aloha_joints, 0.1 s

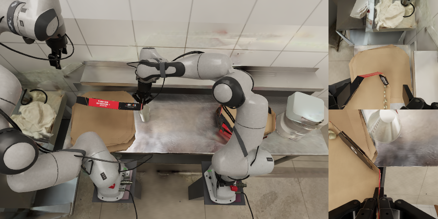R joints 3 39 47 -98 0 109 49, 360 162 291, -52 12 -85, -8 -99 -9, 4. L joints -55 -41 47 -111 44 79 -97, 410 509 619, 1 26 -97, 100 -3 0, 88. Camera -179 39 1284, 47 -1 -88, 2 -100 2
[-0.954, -0.723, 0.818, -1.932, 0.770, 1.375, -1.696, 0.99, 0.044, 0.681, 0.825, -1.708, 0.007, 1.908, 0.858, 0.04]

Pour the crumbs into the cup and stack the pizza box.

[-0.954, -0.723, 0.818, -1.932, 0.770, 1.375, -1.696, 1.00, -0.202, 0.564, 0.930, -2.042, 0.175, 2.147, 0.640, 0.00]
